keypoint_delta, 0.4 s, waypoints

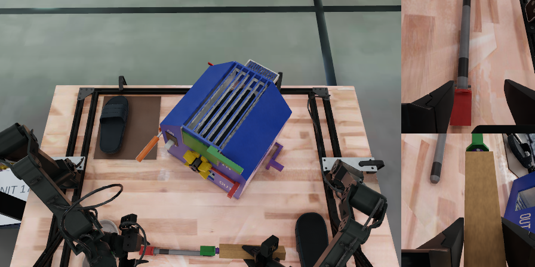R 123 921 60, -68 50 53, 2 -71 70, 28. L -169 937 61, 66 74 -11, 0 -14 -99, 44. Camera 1020, -1 90 43, 100 1 0

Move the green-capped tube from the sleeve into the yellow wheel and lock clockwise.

R500500500501489511500511489 L609501541504437432502499416
